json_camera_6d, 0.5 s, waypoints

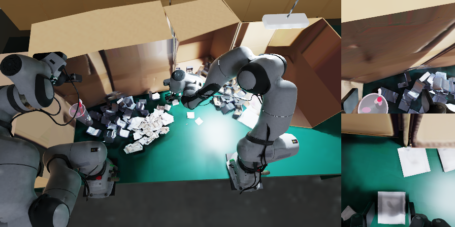R 31 -84 1311, -3 31 95, 96 -25 11, 52. L -479 -155 932, 1 -3 100, 100 -9 -1, 89. Camera 1156, -1 -44 -90
{"right": {"position": [0.031, -0.084, 1.311], "rotation": [-0.276, -0.916, 0.291, 0.961, -0.254, 0.112], "gripper": 0.052}, "left": {"position": [-0.479, -0.155, 0.932], "rotation": [-0.087, -0.996, -0.030, 0.996, -0.087, -0.013], "gripper": 0.089}}

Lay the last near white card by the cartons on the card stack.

{"right": {"position": [0.033, -0.087, 1.301], "rotation": [-0.271, -0.915, 0.299, 0.962, -0.251, 0.105], "gripper": 0.022}, "left": {"position": [-0.479, -0.155, 0.932], "rotation": [-0.087, -0.996, -0.030, 0.996, -0.087, -0.013], "gripper": 0.089}}
